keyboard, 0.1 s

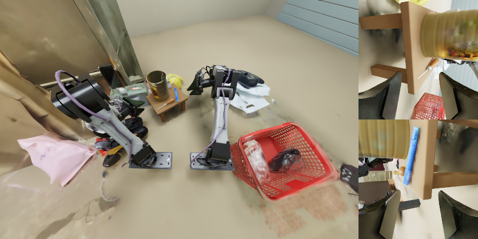R 69 545 550, -94 33 7, 34 91 23, 60. L -251 538 417, 41 33 85, 33 -92 20, 58. Camera 736, -1 87 50, 100 2 0

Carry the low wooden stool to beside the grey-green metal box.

R> f1 x1
